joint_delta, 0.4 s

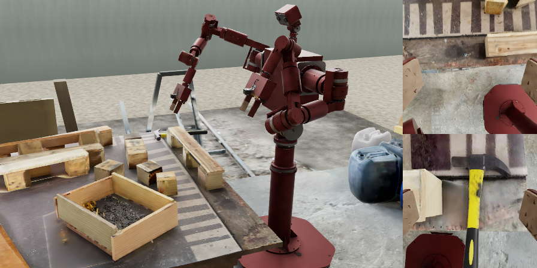R joints 21 60 -32 -90 85 50 63, 517 -329 157, 46 8 -88, 3 -100 -8, 74. L joints 0 66 -59 -112 -77 140 -67, 405 409 355, 46 0 -89, -2 -100 -1, 74. Base. Camera 1044 1849 830, -28 -90 -34, -95 30 0

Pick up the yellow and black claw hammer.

R484501500503484486508500
